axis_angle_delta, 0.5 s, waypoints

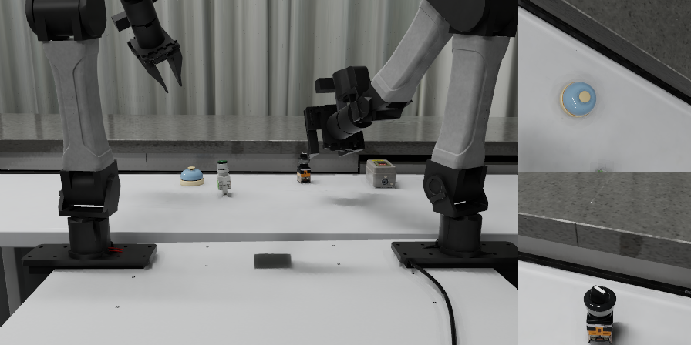R 363 -126 93, 89 27 -36, 29 -96 1, 74. L 337 213 254, 60 -14 -79, 34 -85 41, 30. Camera -742 17 307, 97 1 -23, 1 -100 -1

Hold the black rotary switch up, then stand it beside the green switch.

right position: 1.3 1.7 -4.4; rotation: 0.33 -0.94 -0.04 9.4
left position: -1.4 -5.3 -0.7; rotation: -0.69 0.58 0.44 25.8; gripper: 3.1
